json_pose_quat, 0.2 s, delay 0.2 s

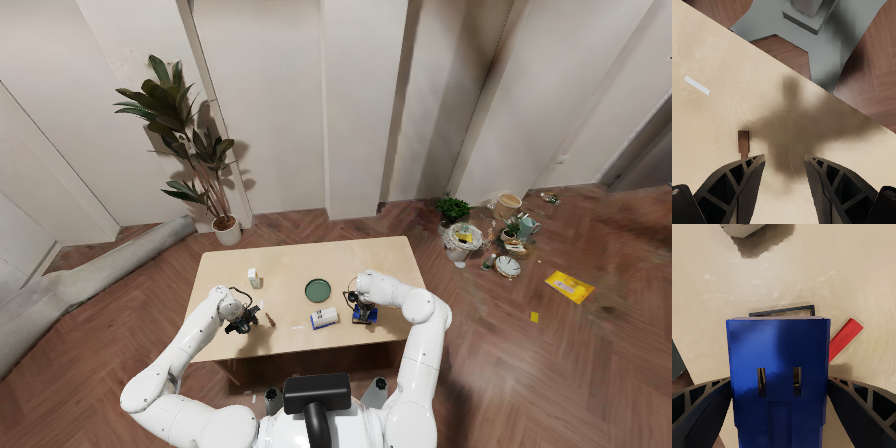R 472 -202 73, 1 0 -100, 96 -27 1, 64. L 419 292 123, 2 -17 -99, -55 82 -15, 30. Camera -78 -30 1257, 68 -5 -73, -7 -100 0
{"right": {"position": [0.472, -0.202, 0.073], "rotation": [0.001, 0.796, 0.605, 0.003], "gripper": 0.064}, "left": {"position": [0.419, 0.292, 0.123], "rotation": [0.016, 0.287, -0.954, 0.085], "gripper": 0.030}}

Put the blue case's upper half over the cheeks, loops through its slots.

{"right": {"position": [0.478, -0.141, 0.094], "rotation": [0.002, 0.731, 0.682, 0.005], "gripper": 0.022}}
